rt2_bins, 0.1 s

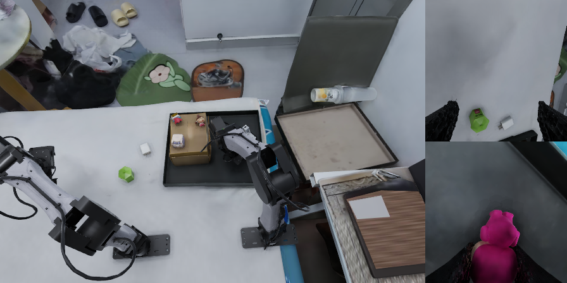R 323 -160 31, 20 -33 -92, -80 -59 4, 38. L 238 476 227, 40 18 -90, 91 4 42, 78. Camera -111 -38 959, 48 -2 -88, -8 -100 -2

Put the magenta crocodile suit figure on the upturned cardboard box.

0 128 127 144 128 127 135 163 128 128 128 128 128 128 44
